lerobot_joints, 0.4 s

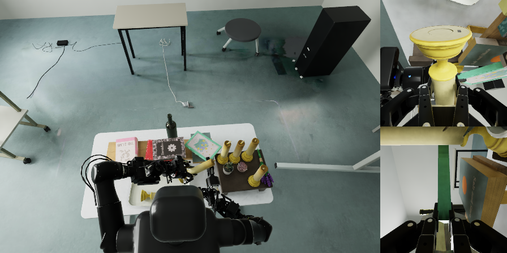R joints 5 -21 35 103 130 44 -20, 414 -176 209, 99 11 -1, -1 1 -100, 15. L joints -107 16 23 -100 74 -7 2, 335 -88 242, 21 -71 -68, 97 23 7, 41. Camera -82 -48 1383, 53 -2 -85, -4 -100 0
{"right_j1.pos": 5.5, "right_j2.pos": -21.3, "right_j3.pos": 34.9, "right_j4.pos": 103.3, "right_j5.pos": 130.1, "right_j6.pos": 44.4, "right_j7.pos": -20.2, "right_grip.pos": 18, "left_j1.pos": -107.1, "left_j2.pos": 15.5, "left_j3.pos": 22.9, "left_j4.pos": -99.7, "left_j5.pos": 74.0, "left_j6.pos": -7.5, "left_j7.pos": 2.2, "left_grip.pos": 47}

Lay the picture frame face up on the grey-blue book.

{"right_j1.pos": 5.1, "right_j2.pos": -20.3, "right_j3.pos": 35.1, "right_j4.pos": 101.0, "right_j5.pos": 130.3, "right_j6.pos": 43.1, "right_j7.pos": -22.2, "right_grip.pos": 0, "left_j1.pos": -107.1, "left_j2.pos": 15.6, "left_j3.pos": 22.9, "left_j4.pos": -99.6, "left_j5.pos": 74.1, "left_j6.pos": -7.5, "left_j7.pos": 2.2, "left_grip.pos": 0}
